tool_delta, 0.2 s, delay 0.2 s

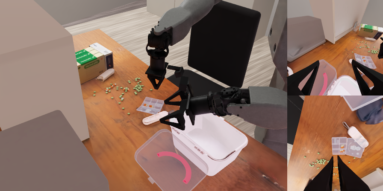R 53 683 936, 0 100 0, -33 0 -95, 11. L 72 603 688, -91 37 20, 22 1 97, 89. Camera 778, 0 62 79, 100 0 0

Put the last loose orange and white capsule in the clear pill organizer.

R499500498500500501501 L500497499500500500499
